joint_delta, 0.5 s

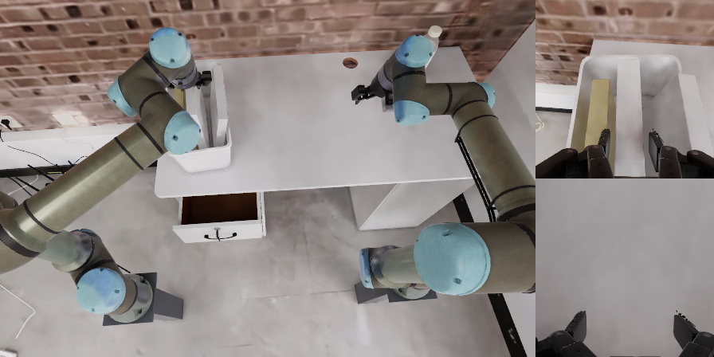R joints 86 -98 106 -118 -89 -3, 518 -369 114, 34 1 -94, 0 100 1, 88. L joints 37 -92 86 -101 -63 -233, 529 197 219, 51 8 -86, 8 -100 -4, 43. Camera -146 10 914, 45 -3 -89, -7 -100 -1

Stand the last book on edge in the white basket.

L499507451546500499504
